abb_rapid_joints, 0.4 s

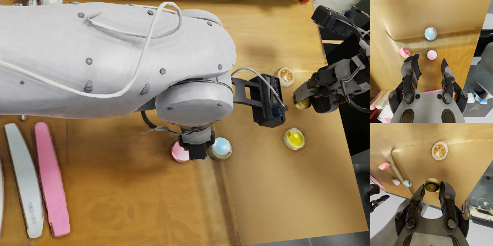R joints -3 -30 -6 -98 22 33 61, 399 -227 67, 0 30 -95, -1 -95 -30, 36. L joints -3 -62 14 -107 13 -10 -54, 321 -10 84, 0 -33 -95, -100 0 0, 51. Camera 137 204 704, 30 -29 -91, -8 -96 28
T_ROB_R: MoveAbsJ [-2.7,-30.2,-5.6,-97.7,21.9,32.5,60.6], vmax, fine, tool0;
T_ROB_R: g_MoveTo 36.0;
T_ROB_L: MoveAbsJ [-2.9,-62.4,14.1,-106.7,13.2,-9.5,-54.2], vmax, fine, tool0;
T_ROB_L: g_MoveTo 50.8;

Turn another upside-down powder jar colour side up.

T_ROB_R: MoveAbsJ [-0.9,-34.6,-8.5,-97.8,17.3,39.6,61.8], vmax, fine, tool0;
T_ROB_R: g_MoveTo 0.0;
T_ROB_L: MoveAbsJ [-4.1,-68.8,15.5,-103.4,11.1,-6.6,-61.4], vmax, fine, tool0;
T_ROB_L: g_MoveTo 51.3;
